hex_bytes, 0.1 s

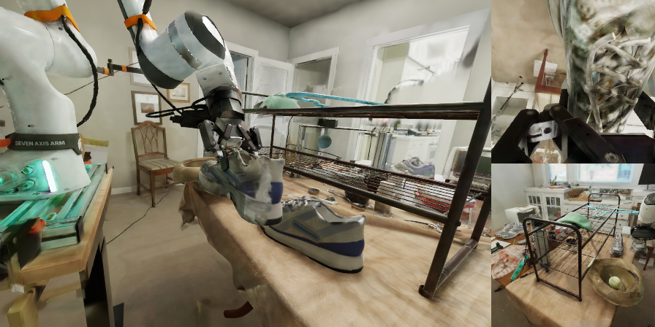R -6 94 407, 28 82 -50, 81 7 58, 68. Camera 275, 1 21 98, 100 -5 0

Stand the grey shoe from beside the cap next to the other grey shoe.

7D57E48998057F9826ABA
